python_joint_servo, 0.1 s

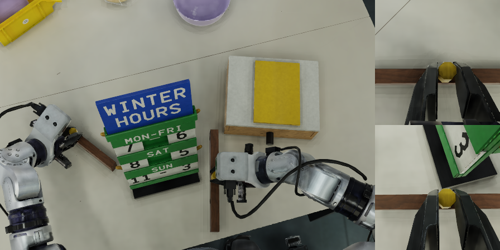R joints -32 -77 32 -32 49 31 34, 238 -87 79, 22 70 -68, 96 -26 4, 15. L joints -54 37 -9 35 6 34 -69, 403 168 47, 42 -58 -70, -80 -60 2, 15. Camera 77 9 939, 30 -8 -95, -24 -97 0
right.servo_j([-0.558, -1.345, 0.559, -0.565, 0.861, 0.548, 0.585])
right.gripper.move(0.015)
left.servo_j([-0.939, 0.644, -0.161, 0.603, 0.097, 0.585, -1.201])
left.gripper.move(0.015)

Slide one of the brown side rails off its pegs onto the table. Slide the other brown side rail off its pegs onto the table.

right.servo_j([-0.598, -1.279, 0.597, -0.547, 0.889, 0.669, 0.526])
right.gripper.move(0.000)
left.servo_j([-0.935, 0.632, -0.152, 0.624, 0.094, 0.554, -1.176])
left.gripper.move(0.000)
